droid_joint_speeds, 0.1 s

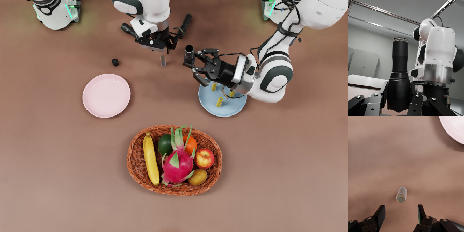R joints 27 17 36 -126 -14 140 88, 247 -35 116, 0 0 -100, -25 -97 0, 58. L joints -9 32 -14 -126 -101 81 147, 386 68 273, -23 -91 35, -94 30 16, 38. Camera 856 33 1050, -33 -2 -94, 0 100 -2

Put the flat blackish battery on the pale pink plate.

[0.06, 0.11, -0.07, 0.01, -0.10, 0.08, 0.07, 0.35, 0.00, 0.00, 0.00, 0.00, 0.00, 0.00, 0.00, 1.00]
